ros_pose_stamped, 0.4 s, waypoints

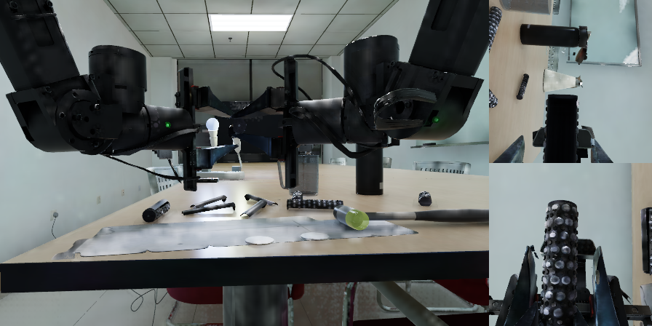R 410 1 141, 44 90 0, -1 1 -100, 20. L 446 17 138, 68 -73 1, 1 2 100, 41. Camera -46 -13 97, 100 2 -2, 2 -100 -1
right_pose: {position: {x: 0.4101, y: 0.0015, z: 0.1408}, orientation: {x: -0.687, y: 0.166, z: -0.157, w: 0.690}}
right_gripper: {position: 0.0204}
left_pose: {position: {x: 0.4456, y: 0.0173, z: 0.1381}, orientation: {x: 0.651, y: 0.266, z: 0.254, w: 0.664}}
left_gripper: {position: 0.0412}

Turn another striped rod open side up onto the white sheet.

right_pose: {position: {x: 0.4100, y: 0.0014, z: 0.1407}, orientation: {x: -0.687, y: 0.166, z: -0.157, w: 0.690}}
right_gripper: {position: 0.0000}
left_pose: {position: {x: 0.4456, y: 0.0153, z: 0.1376}, orientation: {x: 0.652, y: 0.266, z: 0.254, w: 0.663}}
left_gripper: {position: 0.0371}
